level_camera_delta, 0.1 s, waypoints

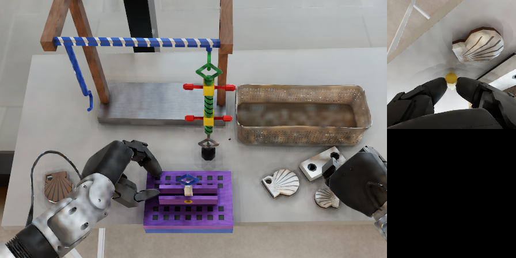R 269 682 342, 36 82 45, -77 -1 63, 10, tips -18 91 121, -16 109 113, -53 60 56. L -83 660 329, 66 75 -2, 3 -1 100, 26, tips 2 64 127, 2 98 131, 42 40 58. Camera 702, -2 83 55, 100 2 0

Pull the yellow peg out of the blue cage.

R505501497500502498490t500500500i500500500m500500500 L498502500498499502506t500501500i500499500
